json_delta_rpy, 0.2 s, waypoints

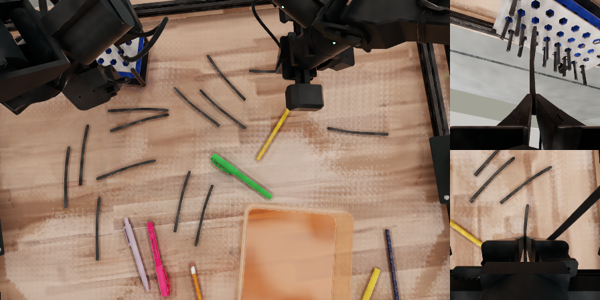R 220 -136 40, 2 34 -94, 100 -6 0, 3. L 263 173 210, 64 5 -77, -24 96 -13, 3. Camera 5 -8 699, 11 -1 -99, -11 -99 0

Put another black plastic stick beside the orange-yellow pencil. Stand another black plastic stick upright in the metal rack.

{"right": {"position": {"x": 0.3, "y": -0.3, "z": -7.2}, "rotation": {"roll": -0.1, "pitch": 0.3, "yaw": -0.6}, "grip": 0.00}, "left": {"position": {"x": 0.8, "y": -2.2, "z": -10.7}, "rotation": {"roll": -0.3, "pitch": -0.1, "yaw": 0.4}, "grip": 0.00}}
